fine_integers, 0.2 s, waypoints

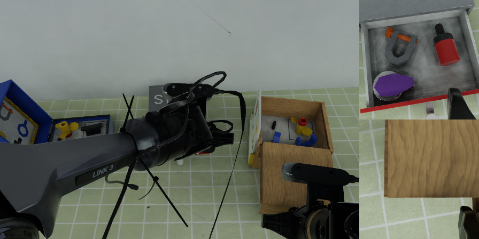R 232 -145 72, 42 -7 -90, -20 -98 -1, 14. L 407 25 100, 58 -7 -81, -12 -99 0, 30. Camera 24 42 581, 67 2 -74, -1 -100 -4
23208,-14539,7161,30205,-3033,6860,1395,40712,2501,9997,29465,-1784,9530,2980

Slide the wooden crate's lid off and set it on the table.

21520,-14245,7067,30213,-3034,6755,794,40703,2502,9985,29456,-1757,9521,2968
